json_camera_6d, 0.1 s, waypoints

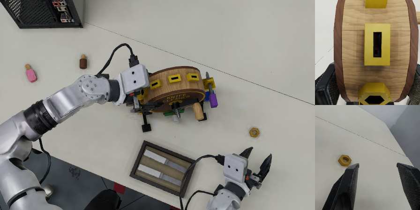R 250 122 870, 61 -69 40, 73 27 -63, 44. L -2 -33 837, 84 -2 54, 20 94 -29, 62. Camera 942, 0 -30 -95
{"right": {"position": [0.250, 0.122, 0.870], "rotation": [-0.326, -0.677, -0.660, 0.726, 0.268, -0.633], "gripper": 0.044}, "left": {"position": [-0.002, -0.033, 0.837], "rotation": [0.501, -0.350, -0.792, 0.202, 0.937, -0.286], "gripper": 0.062}}

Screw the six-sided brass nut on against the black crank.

{"right": {"position": [0.254, 0.122, 0.882], "rotation": [0.031, -0.679, -0.733, 0.779, 0.476, -0.408], "gripper": 0.045}, "left": {"position": [-0.002, -0.034, 0.838], "rotation": [0.497, -0.352, -0.793, 0.196, 0.936, -0.293], "gripper": 0.022}}
